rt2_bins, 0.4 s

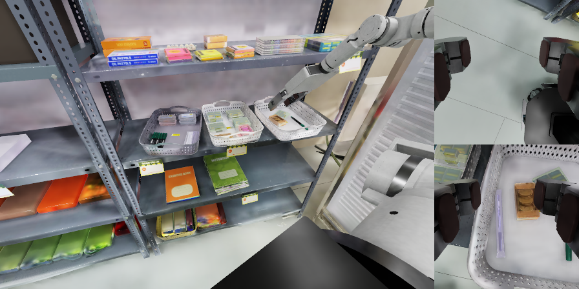R 595 -742 131, 62 -9 -78, -18 -98 -3, 83. L 451 435 -68, 28 -2 -96, 1 -100 3, 102. Base. Head -33 38. Camera 46 -33 545, 67 -42 -61, -54 -84 -1

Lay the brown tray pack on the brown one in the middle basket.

0 120 101 105 127 118 142 47 128 128 128 128 128 128 0 128 128 127 128 128
